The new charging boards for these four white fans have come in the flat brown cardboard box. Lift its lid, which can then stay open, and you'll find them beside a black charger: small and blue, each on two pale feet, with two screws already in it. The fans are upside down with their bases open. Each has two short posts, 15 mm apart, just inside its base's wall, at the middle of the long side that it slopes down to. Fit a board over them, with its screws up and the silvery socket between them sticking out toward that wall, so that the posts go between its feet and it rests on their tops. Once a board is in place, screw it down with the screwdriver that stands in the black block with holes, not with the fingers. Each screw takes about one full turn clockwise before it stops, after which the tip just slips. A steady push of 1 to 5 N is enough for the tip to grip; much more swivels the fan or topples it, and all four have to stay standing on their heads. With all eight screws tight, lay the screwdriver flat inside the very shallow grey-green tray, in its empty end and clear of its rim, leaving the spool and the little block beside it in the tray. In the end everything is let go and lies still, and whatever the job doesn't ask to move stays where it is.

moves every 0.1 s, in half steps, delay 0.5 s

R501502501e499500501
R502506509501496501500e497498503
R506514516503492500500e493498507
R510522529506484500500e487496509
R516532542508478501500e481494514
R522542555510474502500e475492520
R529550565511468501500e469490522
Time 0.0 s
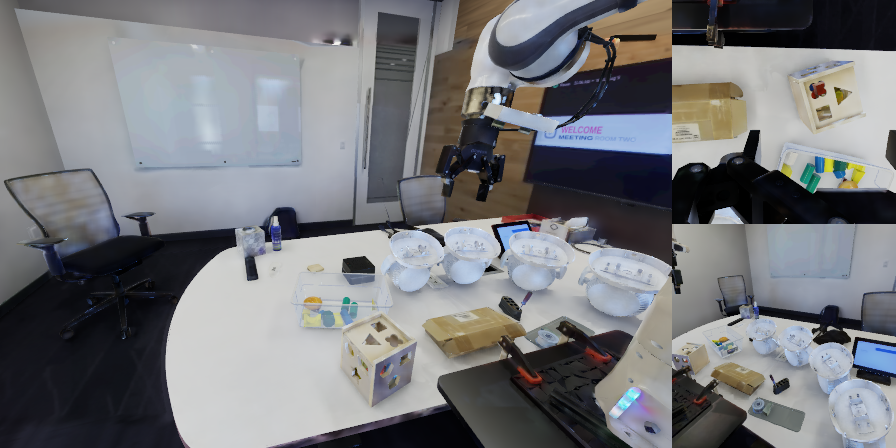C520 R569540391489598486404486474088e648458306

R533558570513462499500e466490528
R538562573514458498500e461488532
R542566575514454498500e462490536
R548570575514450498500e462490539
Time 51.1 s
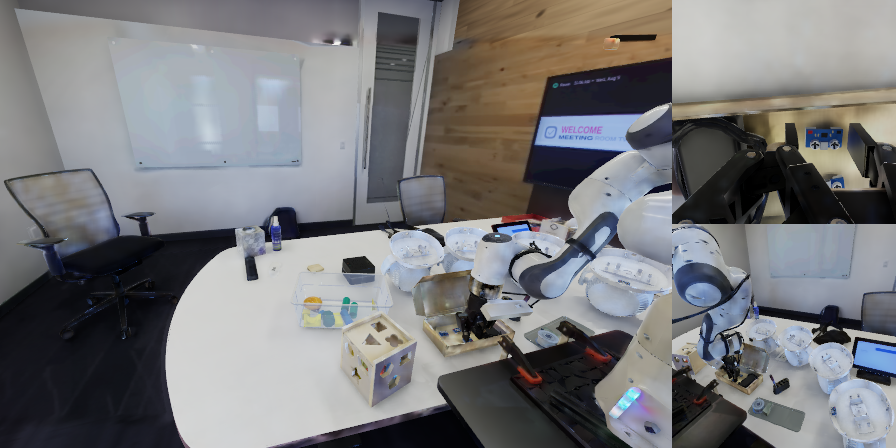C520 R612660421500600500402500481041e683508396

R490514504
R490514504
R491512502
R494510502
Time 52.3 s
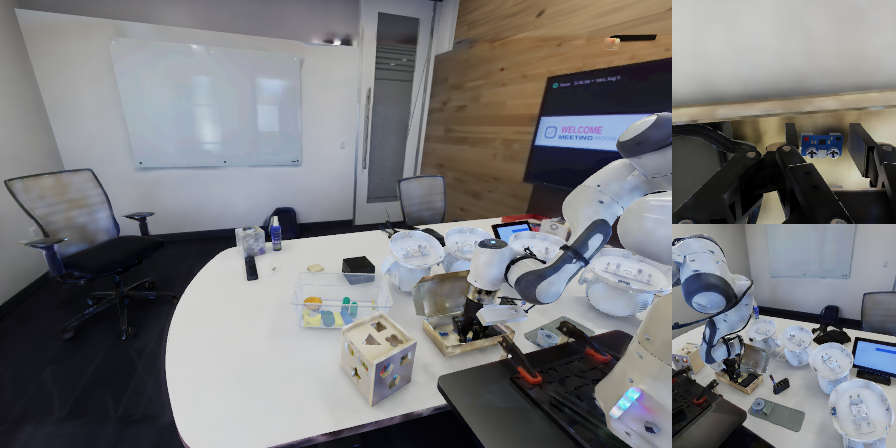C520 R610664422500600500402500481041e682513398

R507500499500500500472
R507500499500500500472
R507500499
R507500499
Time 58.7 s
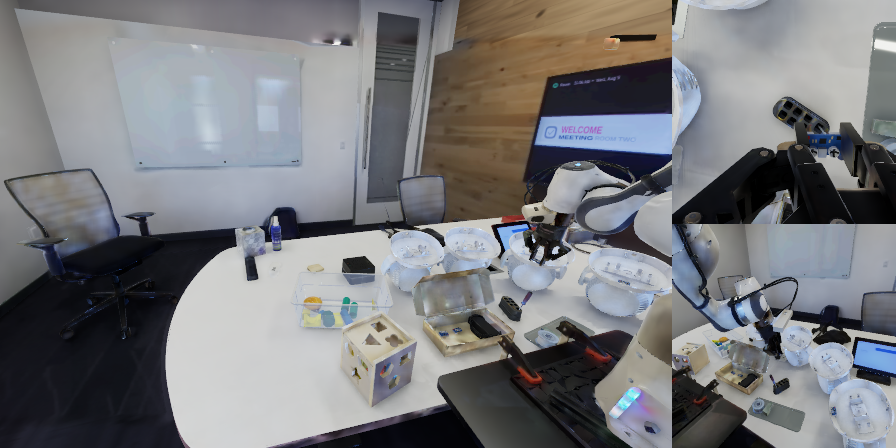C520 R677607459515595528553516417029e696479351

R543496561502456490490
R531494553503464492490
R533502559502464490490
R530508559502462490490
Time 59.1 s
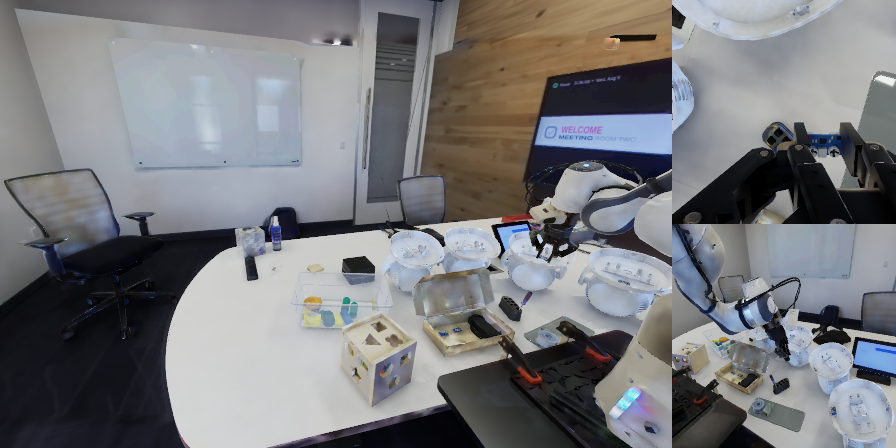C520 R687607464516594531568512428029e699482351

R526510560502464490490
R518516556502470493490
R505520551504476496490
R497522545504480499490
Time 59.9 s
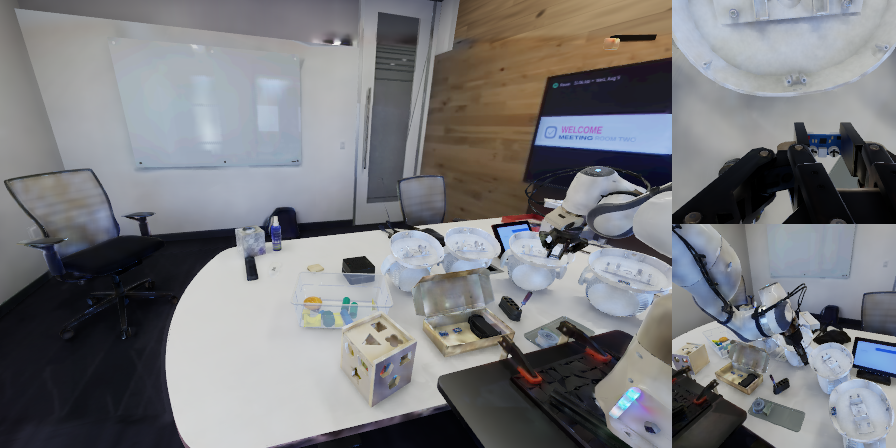C520 R701610473518592534587501451029e705490353

R491506535506488500490
R489506533506488500490
R485502532504490502490
R483496529505492503490
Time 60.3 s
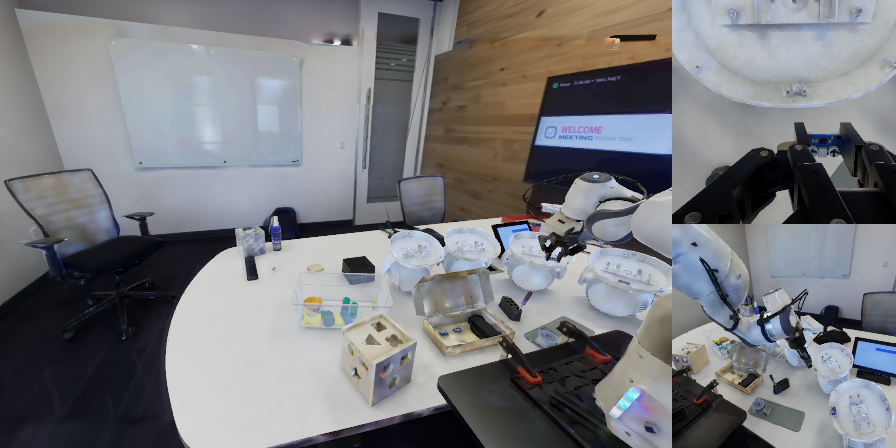C520 R703614475518592535590499456029e707495355

R481492527505494503490
R480490526505494503490
R480490523504496504490
R480490523504496504490
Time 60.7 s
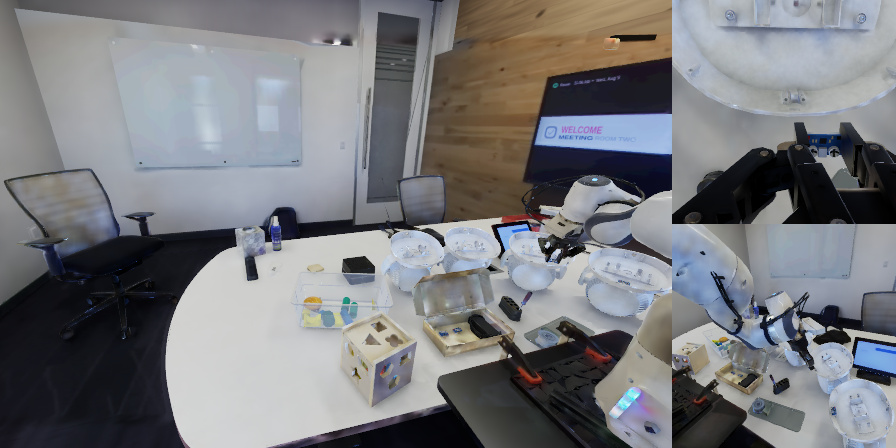C520 R704616477518592535591498459029e708497357

R482490522504496504490
R486492515504496504490
R493496507
hold
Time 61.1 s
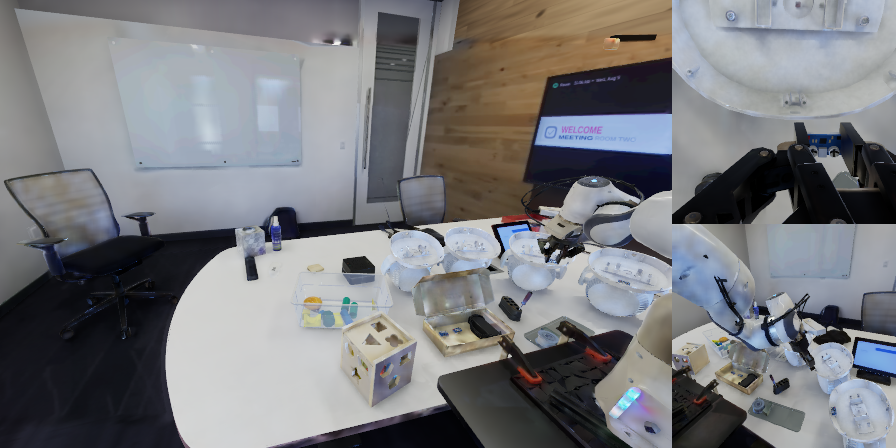C520 R705617477518592535592497460029e708498357

hold
R500502494
R500500494
R500500497
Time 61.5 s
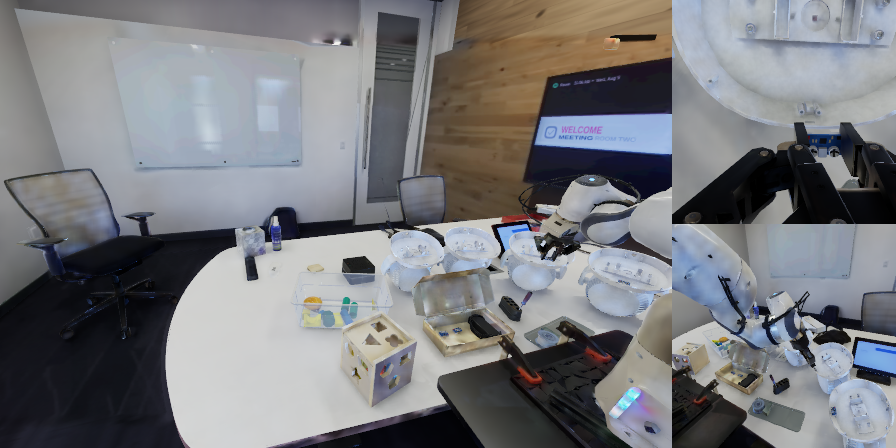C520 R702615480516591538593499462029e707498358

hold
hold
hold
hold
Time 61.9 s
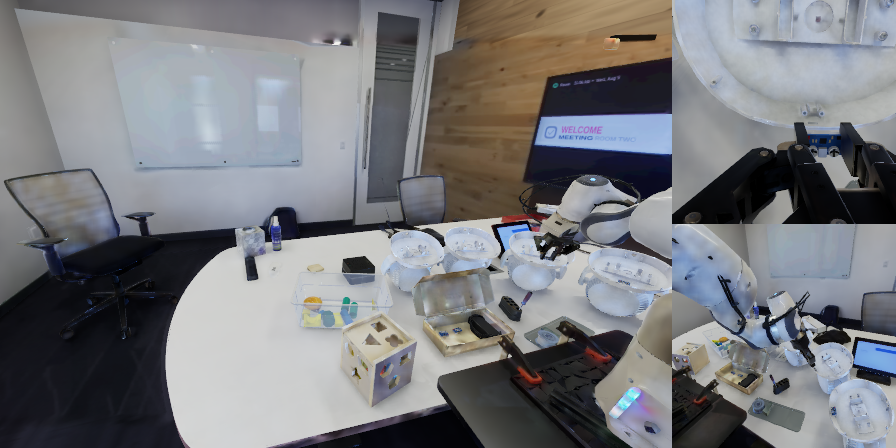C520 R702616481515591538593500462029e708499359

hold
R504510510500502500490e501510510
R509530535499506499490e504534534
R514542546499506499490e503546546
R512540543499506499490e502542544
R506530534
R506518522
R508508512499504496490
R509504508498504494490
R508504506498502494490
R505504506498502494490
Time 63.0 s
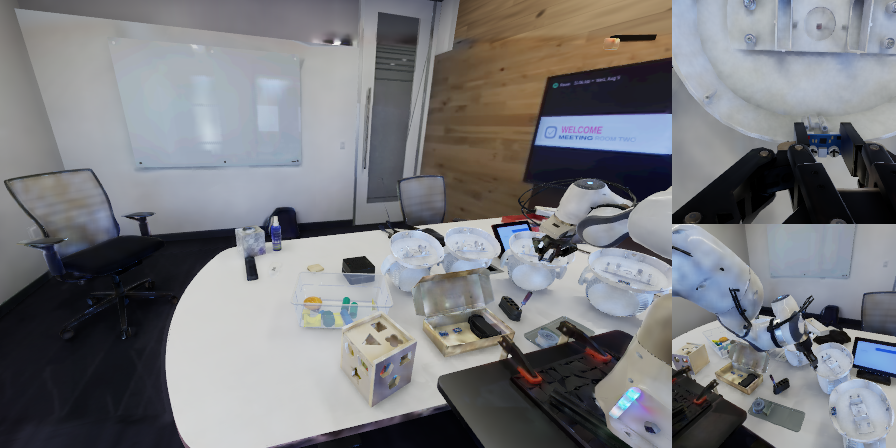C520 R703619484515591538592501461029e708502361

R504504504
R503502503
hold
hold
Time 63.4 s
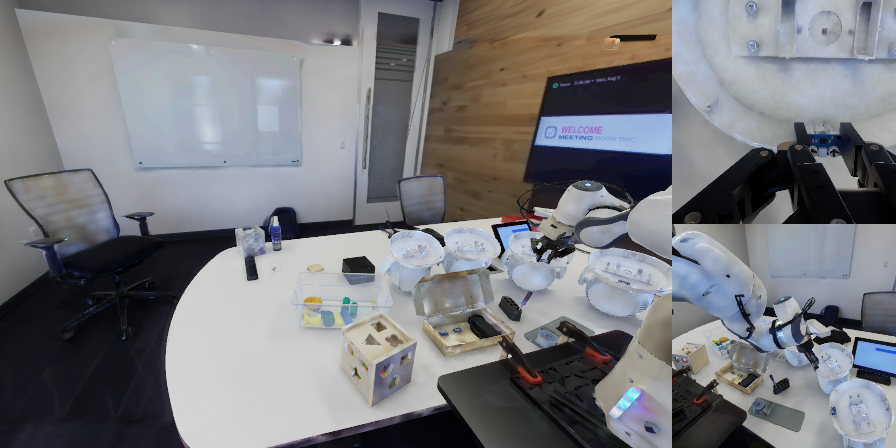C520 R703621486515591538592502460028e709504363

hold
hold
R500502500
R500506500
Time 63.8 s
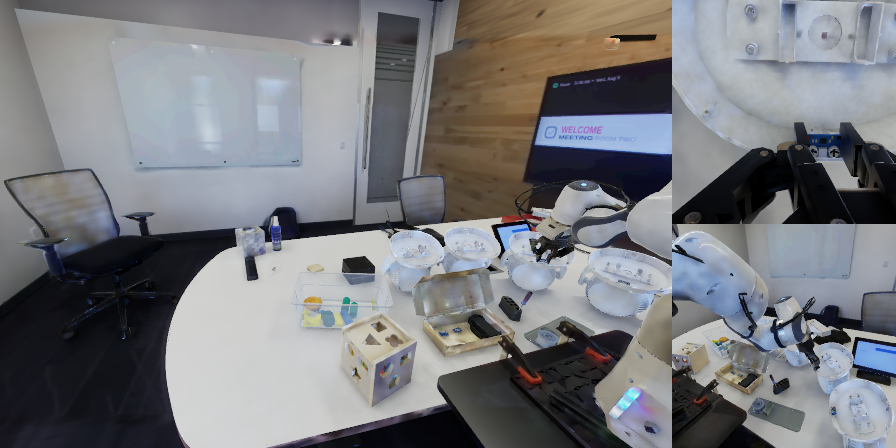C520 R704621486517591537592499460028e708504364

R500508503
R501510504
R500510506
R500510506
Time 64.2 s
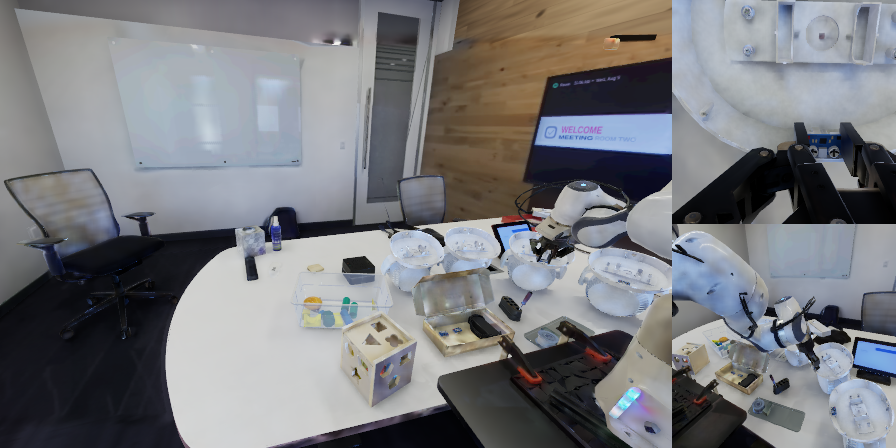C520 R704621486517591537591499460028e708504364

R500508506
R500506506
R501504504
hold
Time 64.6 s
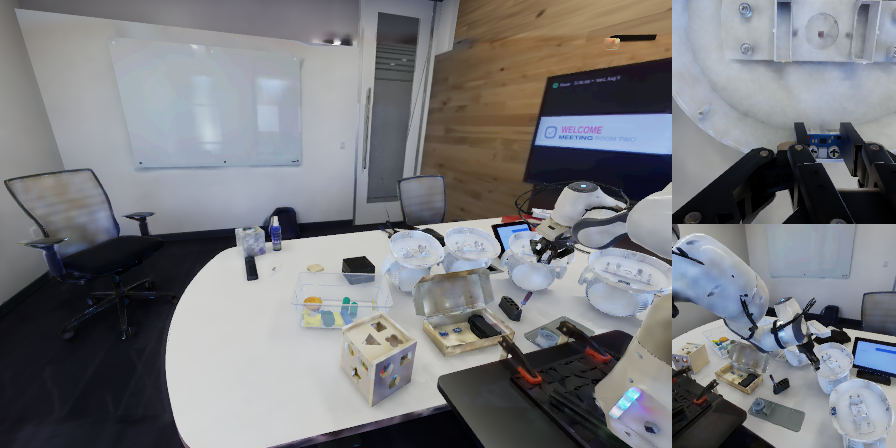C520 R704622486517591537591499459028e708505364

hold
hold
R500500503500500500514
R499498501500500500513
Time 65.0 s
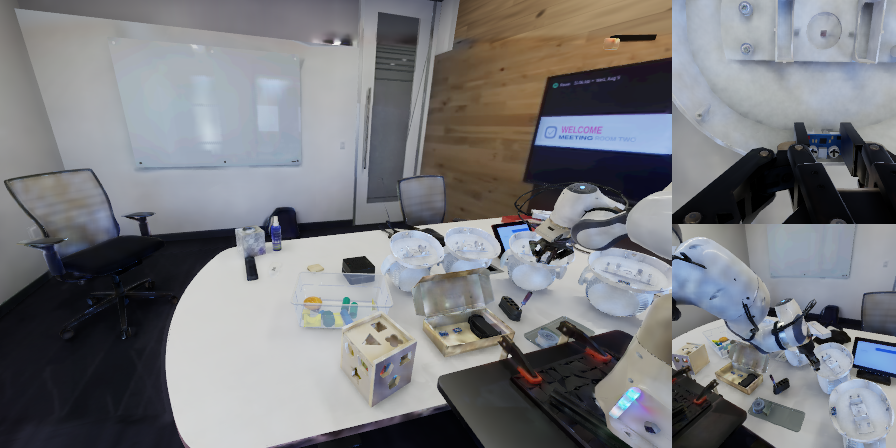C520 R704623487517591537591499459028e708506365

R499498501500500500513
R500498500500500500506
hold
hold
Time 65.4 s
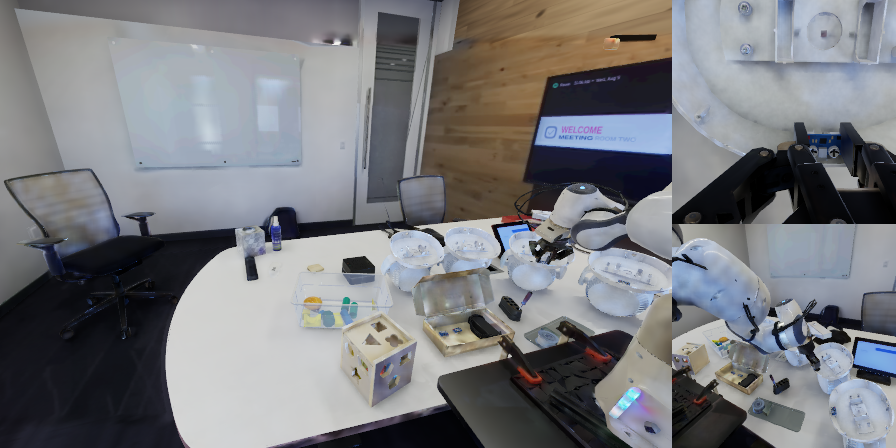C520 R704624487517591537591499459028e708506365

hold
hold
hold
hold
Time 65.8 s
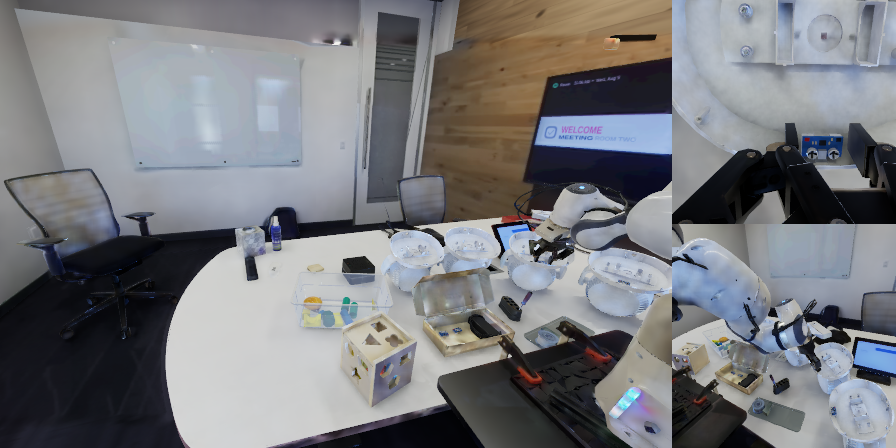C520 R705623487517591537591499459041e708506365

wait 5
R495482491
R491462484
R485434471500512506500
R480408456499526511500
R470398439498538515500
R458400425496546517500
R441422419495548518500
R429442416493548517500
R442464429494536511500
R437480432494536511500
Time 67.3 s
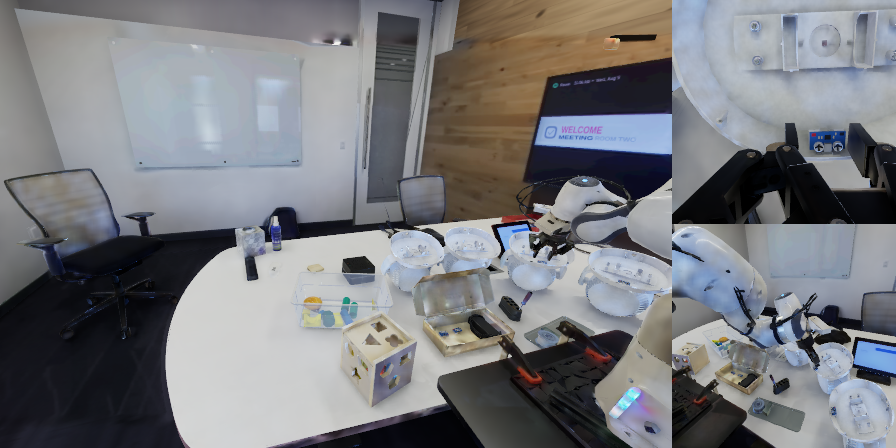C520 R702616487515592537588505453041e707502362

R433490436494540511500
R444492446495534510500
R439494447495536510500
R435494448495540510500
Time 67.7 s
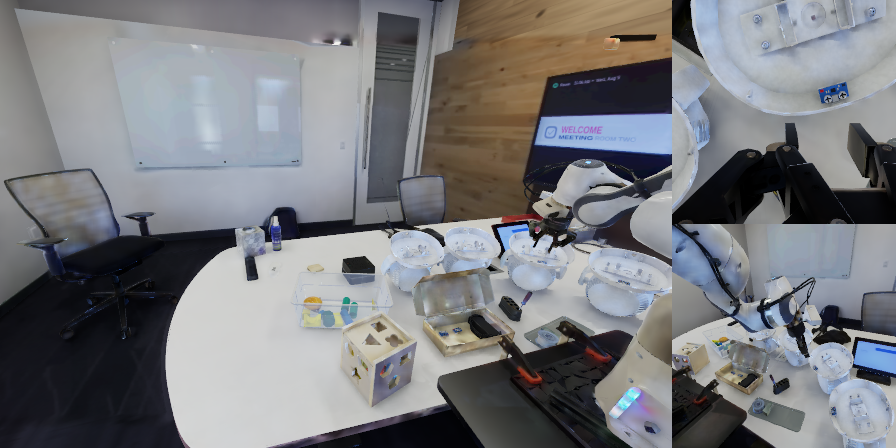C520 R693605480513593534574514435041e704491357

R446492454497534508500
R440492454495536507500
R433494452495540510500
R444492458495534507500
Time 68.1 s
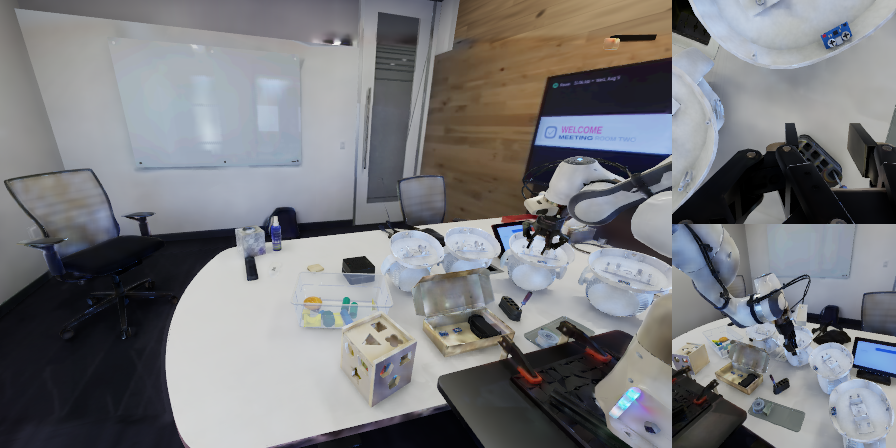C520 R683605473511595530561518422041e701486356

R439494458495536507500
R433494458495540507500
R443494463496534504500
R437494462496536504500
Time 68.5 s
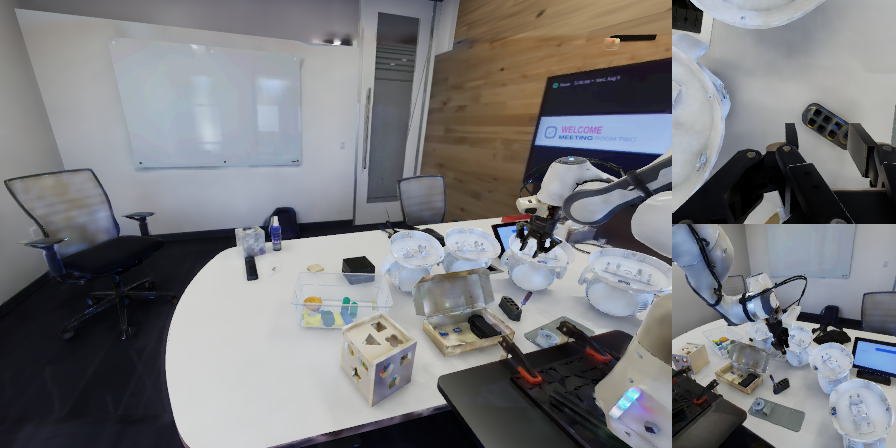C520 R673605468510596527544521413041e698483356

R433494461496540504500
R444492464496534504500
R440494462494536502500
R436494461496540504500
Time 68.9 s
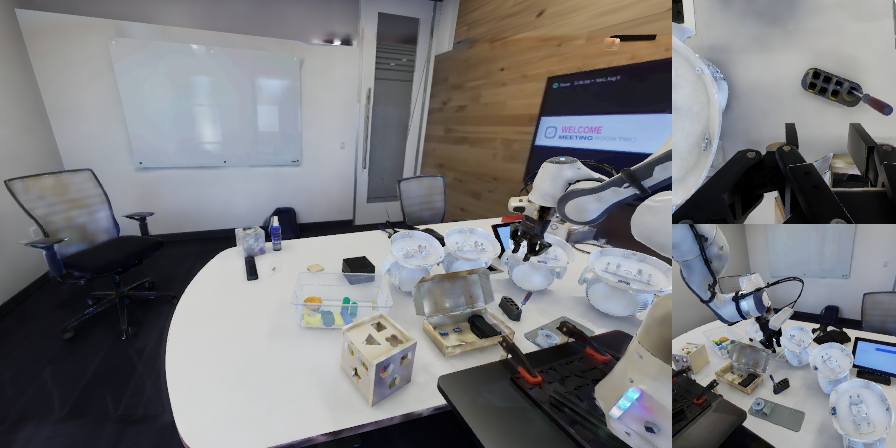C520 R662606462507597524525521406041e695481357

R445494466496534501500
R438494464496536501500
R434494462496540501500
R445494468496534501500
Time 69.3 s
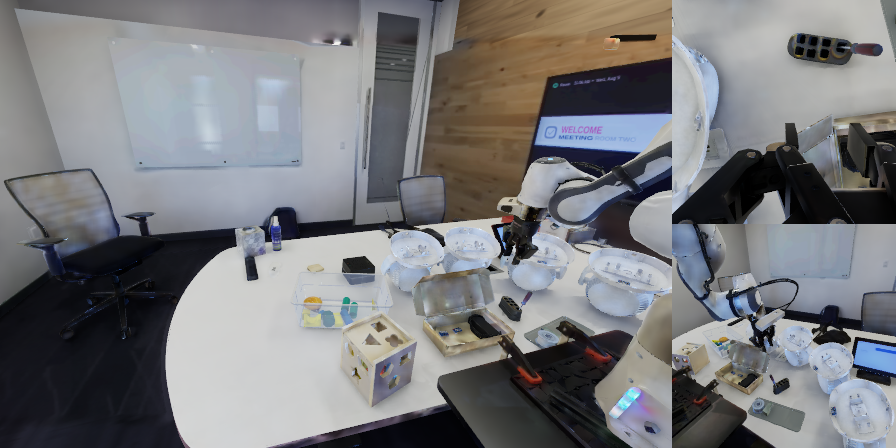C520 R650607457506598520504520402041e692478359

R440498465496536501500
R436500464496538501500
R445500468496532501500
R442506468496536501500
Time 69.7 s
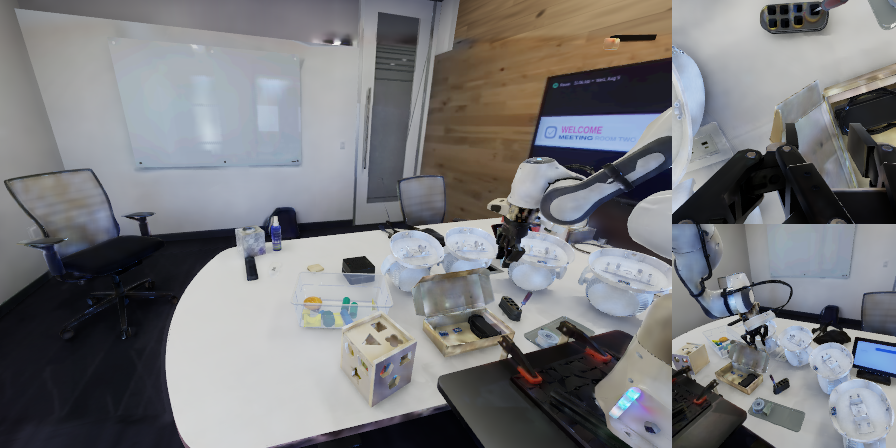C520 R641608453505598517486517402041e689476361

R440514468496540501500
R449514473497534500500
R448528471496536501500
R446536473496538501500
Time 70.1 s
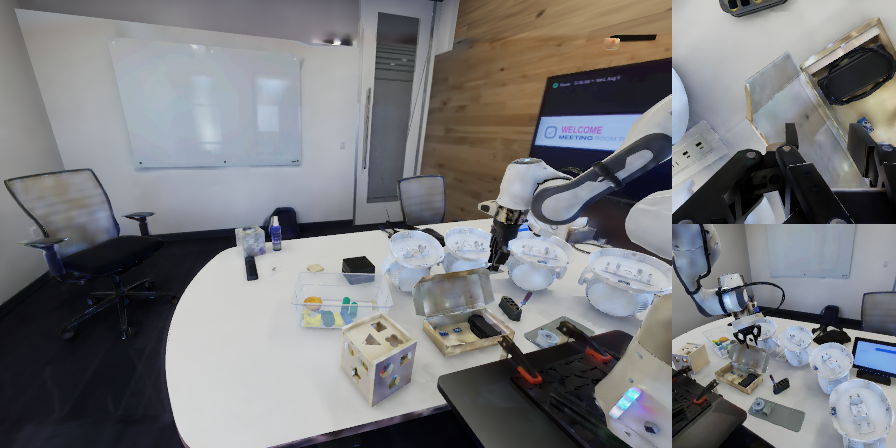C520 R630609448504599513467514406041e685475364

R456534478497532503500
R454544484498534504500
R451554490500538506500
R459550496500532506500
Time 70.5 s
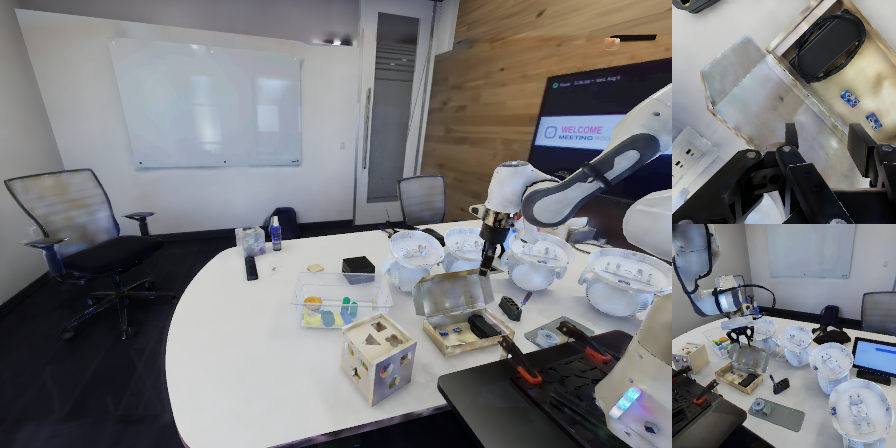C520 R620611443503599510450510414041e681475369

R459562499499534508500
R459572502498538510500
R466566504498532510500
R469576504496534511500
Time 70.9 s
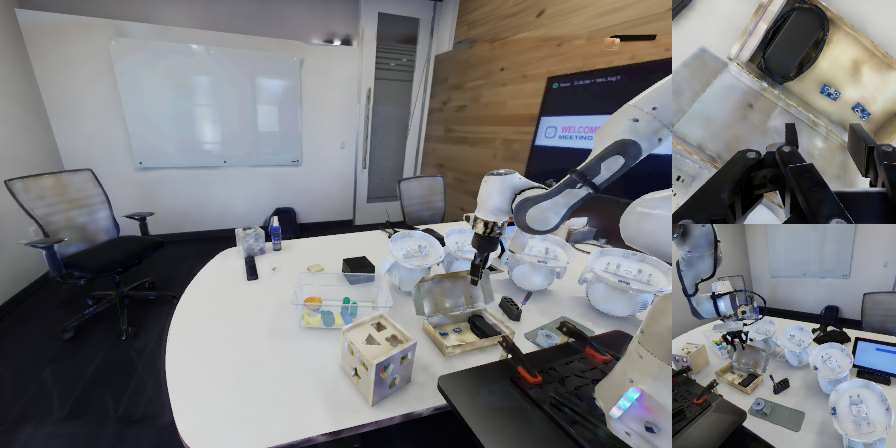C520 R614618438505600506434507425041e677476375

R470580505496534511500
R474574507498532510500
R475570508498524510500
R478560509499516508500
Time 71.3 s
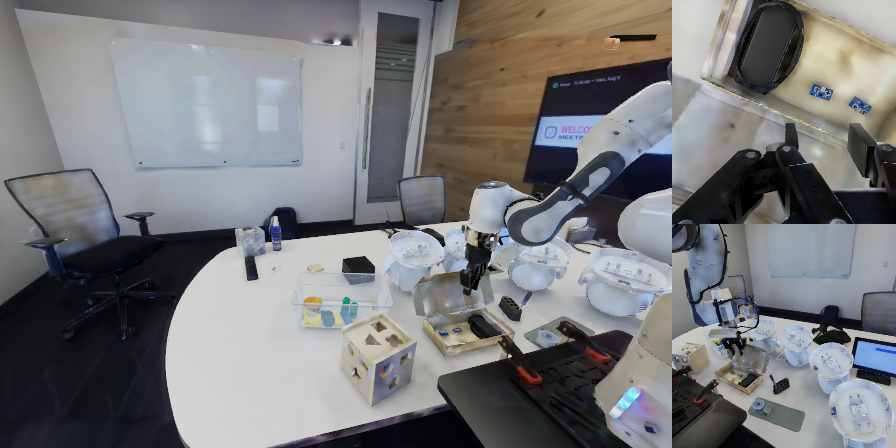C520 R610627435505600504421506439041e674481382

R480552510500510506500
R481544509500506506500
R481536509500504506500
R483530507502504506500
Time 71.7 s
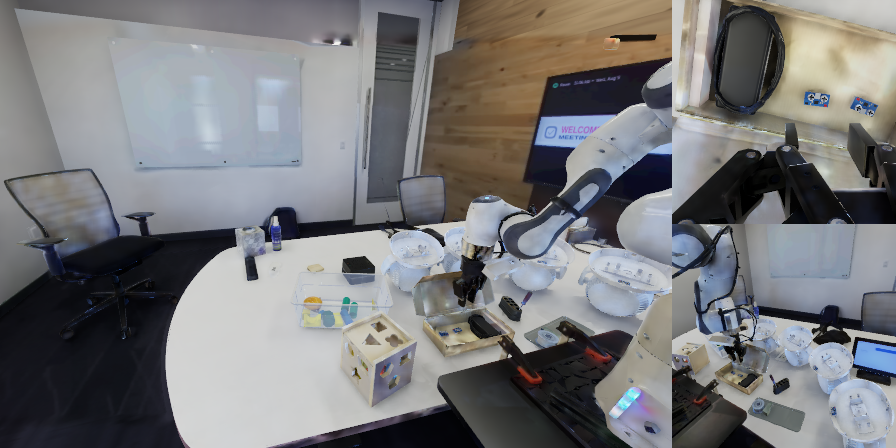C520 R608637435503600501411503454041e674489390

R485526508502502506500
R486526505
R486524505501502504500
R486522505
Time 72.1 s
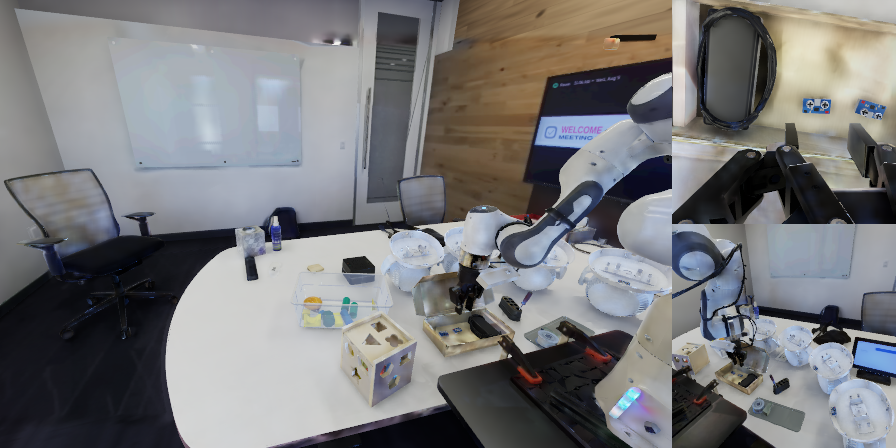C520 R608645435502600499408502461041e675495394

R483516505
R484512506
R486508505
R487506503
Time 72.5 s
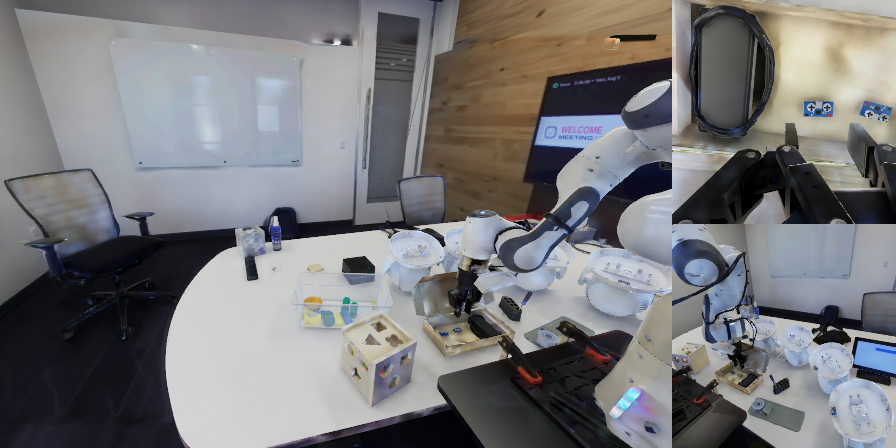C520 R608648435502600499407502463041e675498396

R487504503
R487504503
R489504502
R491504502
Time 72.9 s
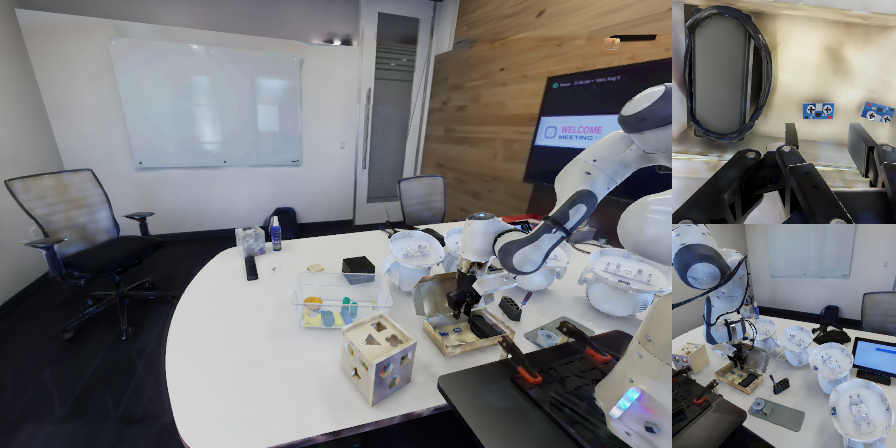C520 R607649435502600499407501464041e675500397

R496502501
hold
hold
hold
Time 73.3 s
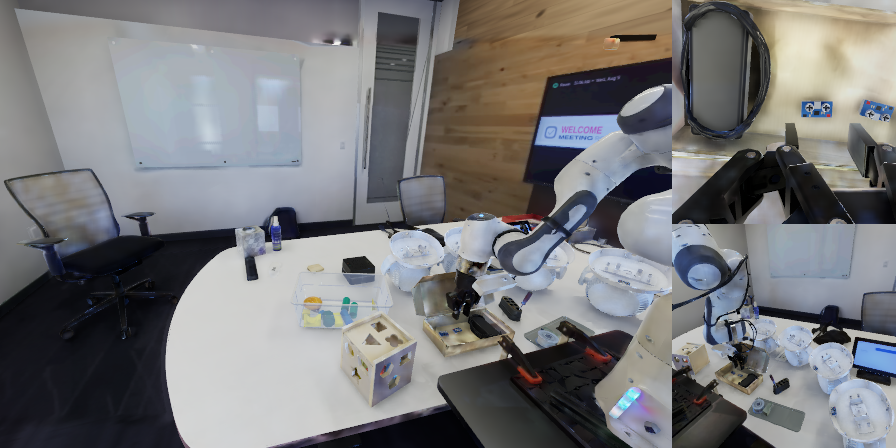C520 R607650435501600499407501463041e675500397

hold
R501522499
R501540499
R500546500
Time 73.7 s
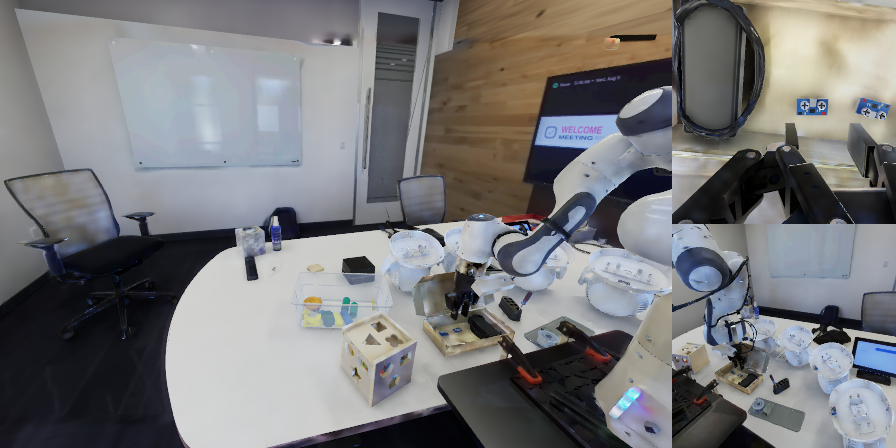C520 R606650436500600500407500463041e675501397

R494550500
R493544501
R494538502
R494532502
R496524504
R496522504
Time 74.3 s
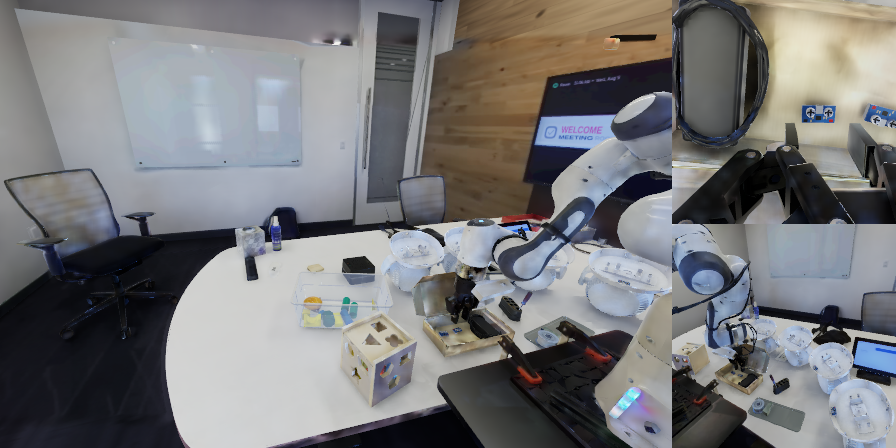C520 R607654435501600500407501463041e675504399

R497520503
R497520503
R496520501
R496514501
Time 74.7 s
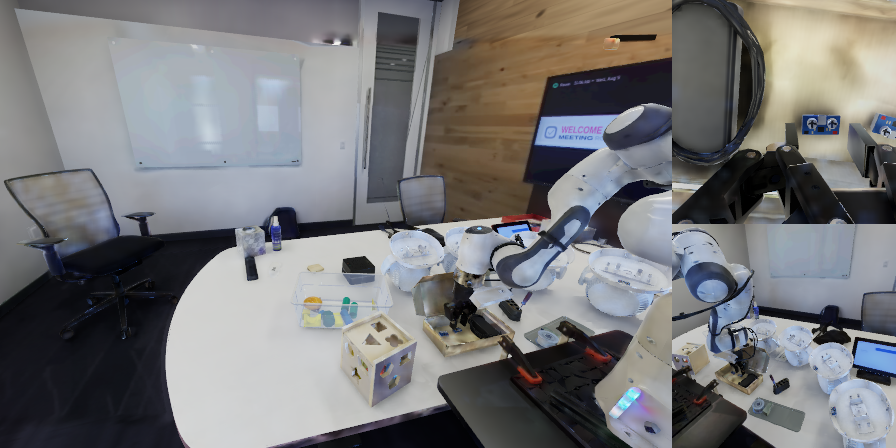C520 R606660435501600500407500463041e675509401

R496510501
R496504501
hold
hold
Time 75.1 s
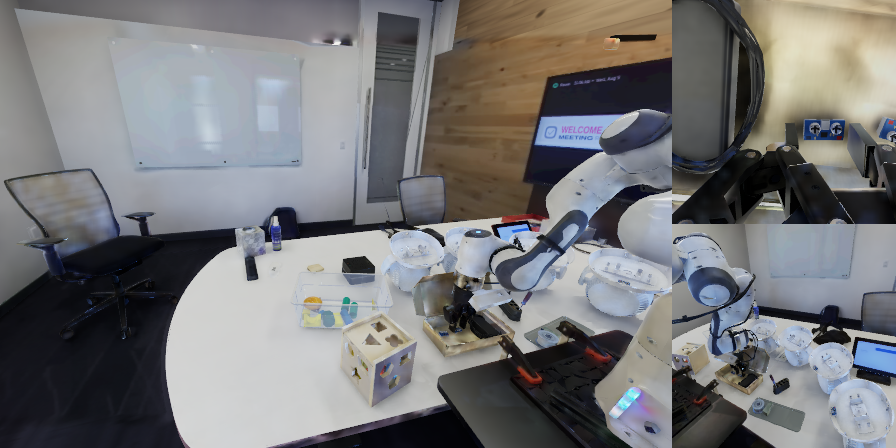C520 R606663436501600500407500463041e675511402

hold
R499500501500500500460
R499500501500500500460
R500500500500500500463
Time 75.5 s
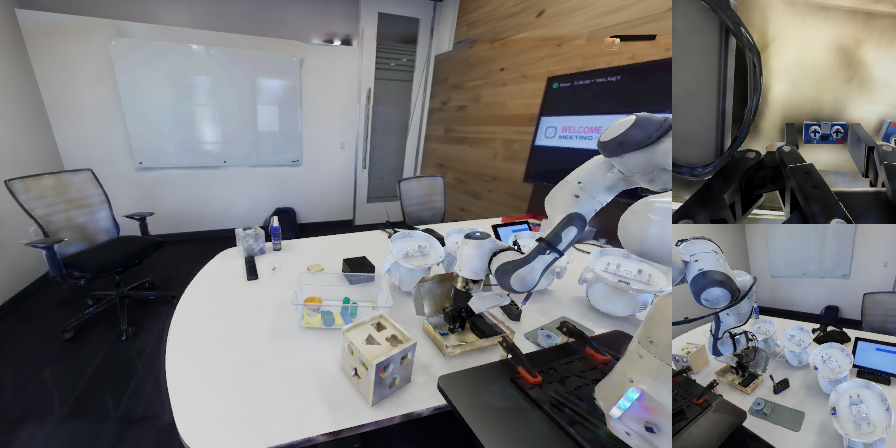C520 R606664436500600500407500463041e675513402

R503502500500500500472
R503502500500500500472
R503502500500500500472
hold
hold
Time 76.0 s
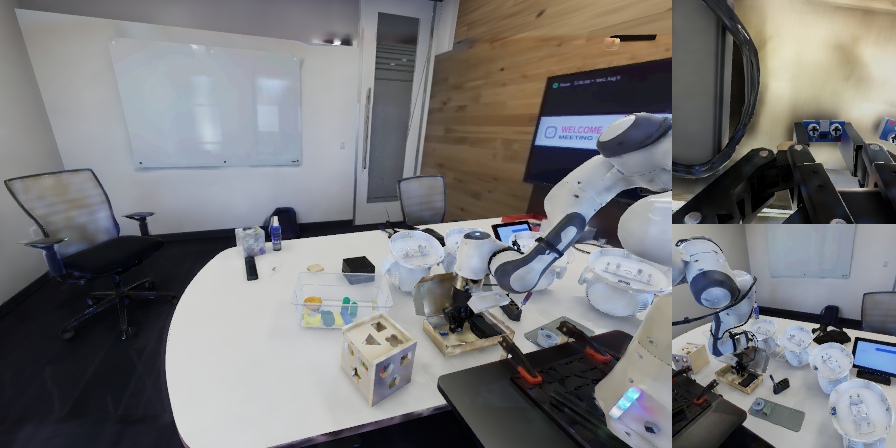C520 R606664436500600500407500463028e675512402

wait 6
R501478499
R501456499
R501418499
R501382499503500500490
R503346492508500501490
R511326485514498501490
R514318480517498501490
R520364471511498498490
R520368471513498497490
R510366481513500497490
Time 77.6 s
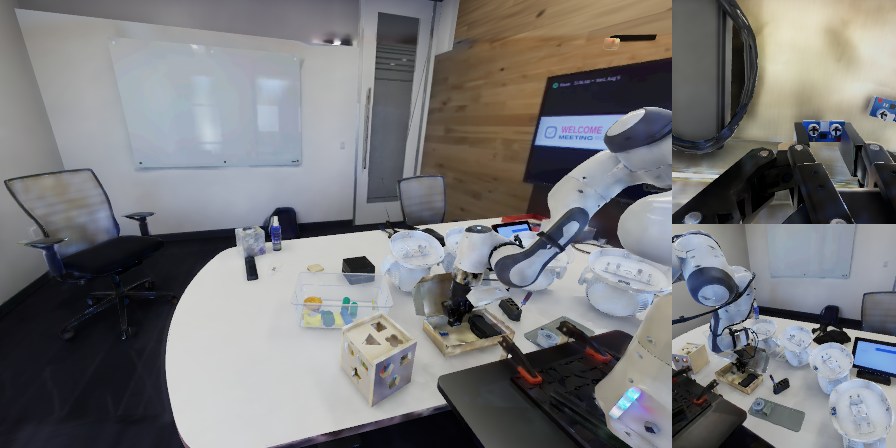C520 R604657438497600502406498465028e676508400

R500350497516500500490
R493352522520500498490
R489366542521498497490
R483406553517498495490
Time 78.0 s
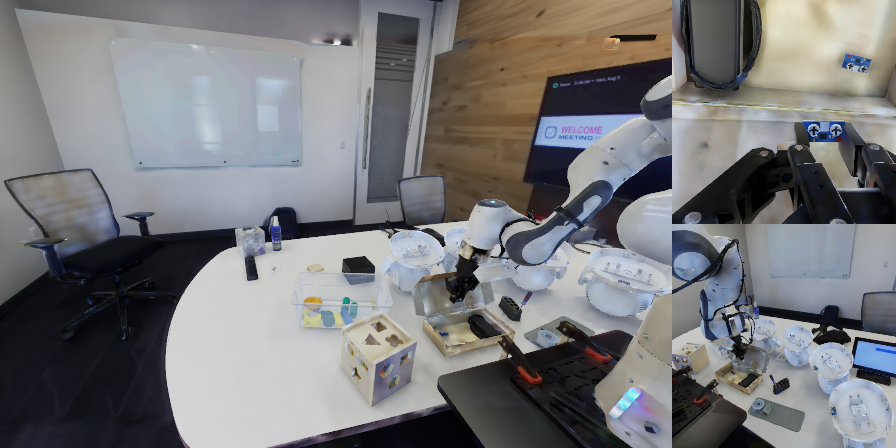C520 R604636441493599510406497465028e678492390

R477440558514498495490
R470464569514496498490
R474478549509498498490
R470492556510498499490
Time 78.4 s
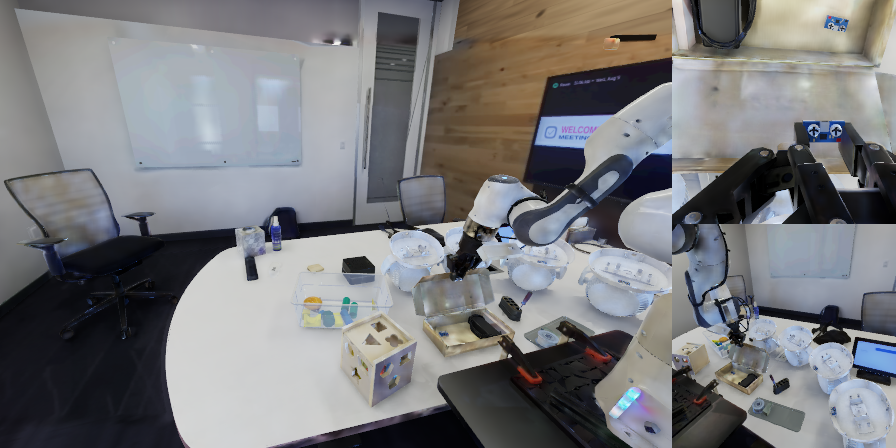C520 R601616446489597520406496467028e677480380

R462502563510500502490
R459508571511500504490
R463508557508500503490
R466520546507500505490
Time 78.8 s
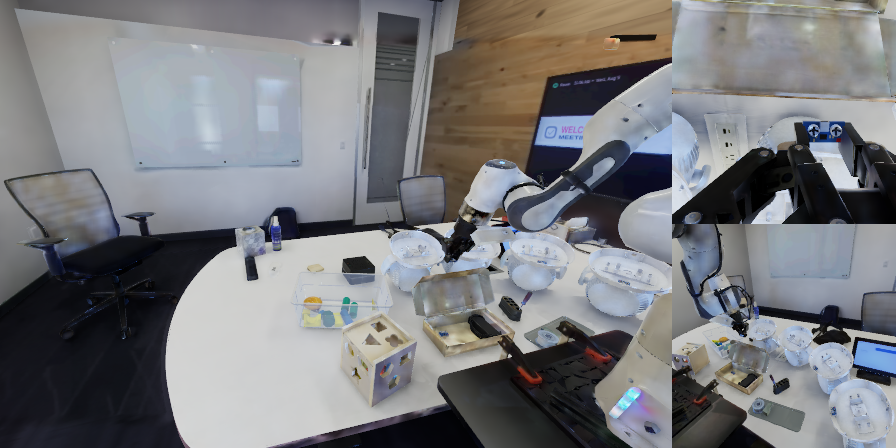C520 R597606457489595529406499467028e672476378

R472526535
R477530528504500502490
R479528524
R479522521504500502490
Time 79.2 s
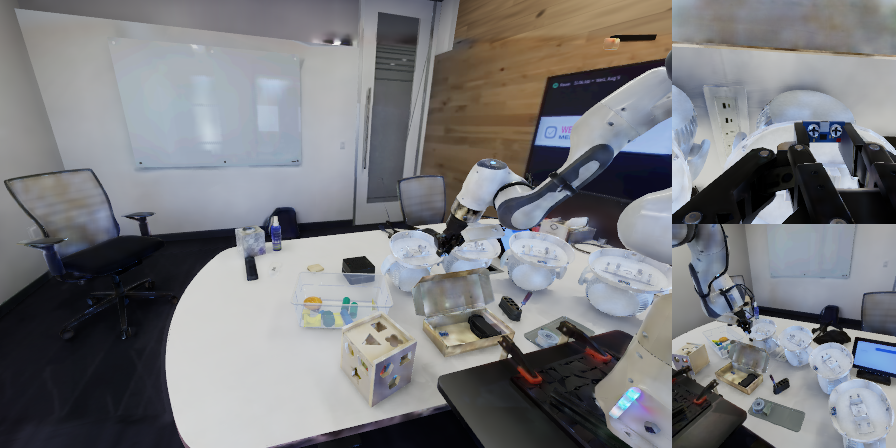C520 R594606466489593534405500467028e670479383

R482516519
R483512517
R484510515
R485508513
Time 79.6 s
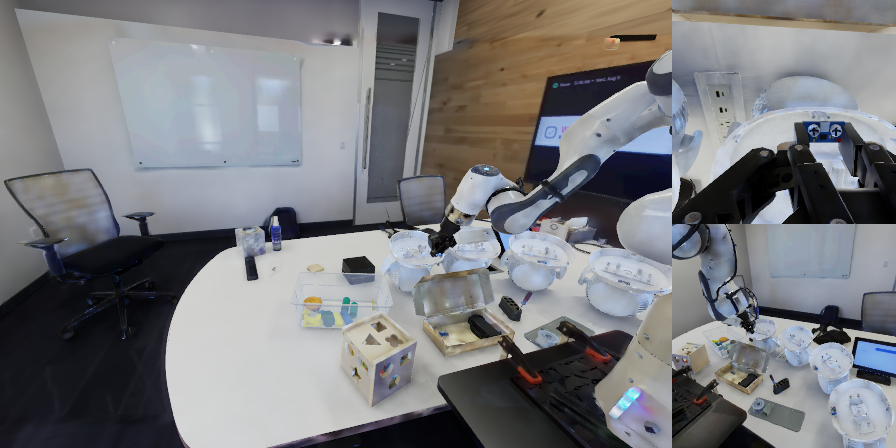C520 R592610471487592536405500468028e670483388

R485508513504498499490
R487504509
R488500505
R490496501
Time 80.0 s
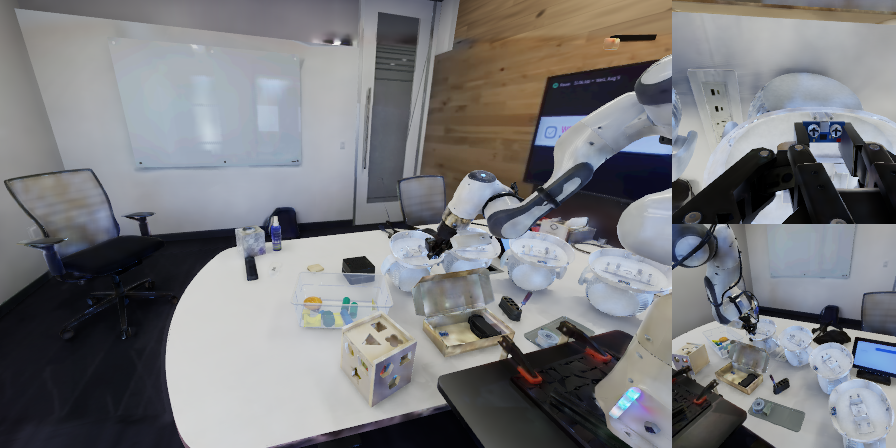C520 R591614473486592537405499468028e670487391

R492494499
R493494501
R497494500
R500494500
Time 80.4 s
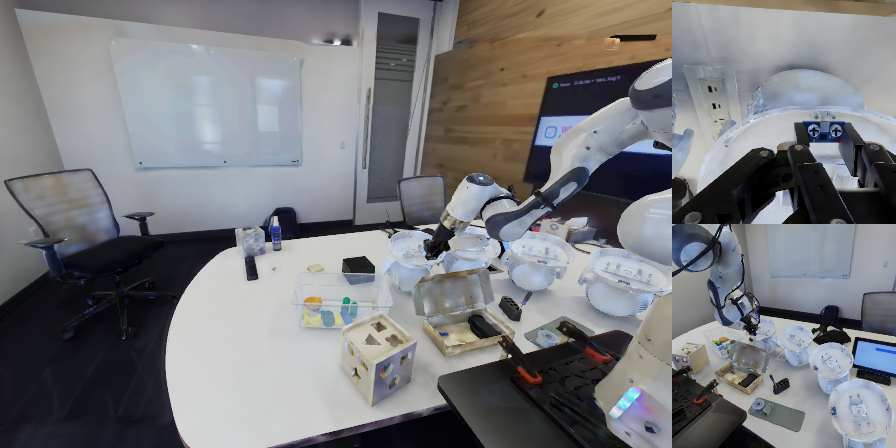C520 R590616475486591538406499467028e670490393

R504496499
R504496499
R506496498
R506496498
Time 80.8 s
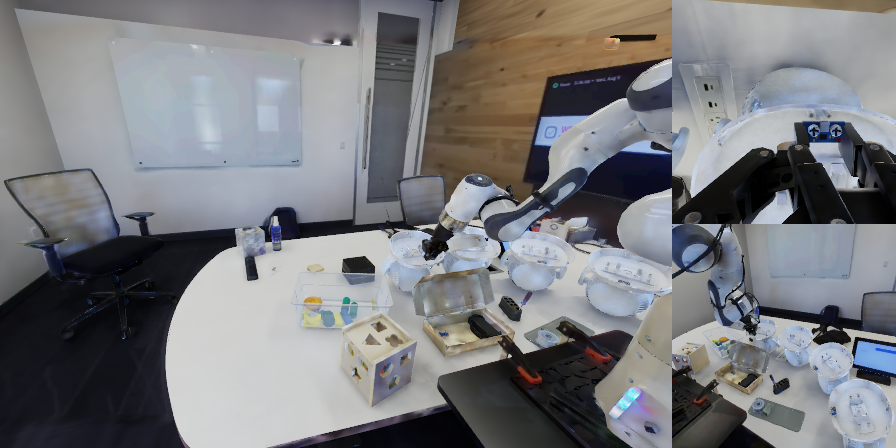C520 R588616475485591538406499467028e669490393

R506496498
R506498498
R504498496
R502500496
R500500494
R500502494
R499500496
